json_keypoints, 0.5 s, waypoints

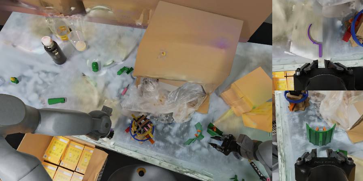R 262 -325 118, 29 42 -86, 82 -57 0, 28. L 313 178 75, 0 1 -100, -39 -92 0, 18. Camera 151 36 1158, 34 -1 -94, -4 -100 0
{"right": {"points": [226.6, -375.5, 221.5, 242.0, -311.6, 118.3, 281.3, -339.0, 118.2]}, "left": {"points": [312.9, 177.2, 195.2, 305.3, 160.4, 75.1, 320.1, 195.3, 75.3]}}

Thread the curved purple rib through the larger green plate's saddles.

{"right": {"points": [249.4, -341.3, 179.8, 264.4, -276.6, 76.9, 304.9, -305.1, 76.8]}, "left": {"points": [312.7, 177.5, 195.0, 305.2, 160.8, 74.9, 319.8, 195.3, 75.0]}}
